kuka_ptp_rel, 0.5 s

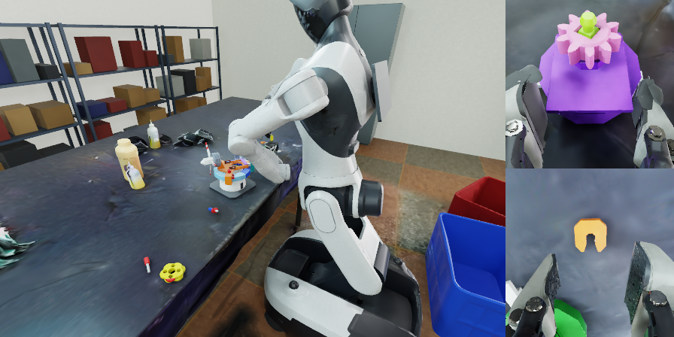R joints 16 -59 -77 -57 71 7 27, 522 -453 44, 25 -9 -96, -32 -95 0, 52. L joints 27 -88 44 -80 -1 36 43, 299 -155 44, 54 -80 -25, -83 -56 0, 65. Camera -279 985 684, 46 -75 -47, -85 -53 0

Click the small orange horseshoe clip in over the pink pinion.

R: PTP_REL {A1 -5.27, A2 -1.29, A3 1.27, A4 6.19, A5 0.87, A6 -1.45, A7 1.08}
R: GRIP(51.1)
L: GRIP(23.9)
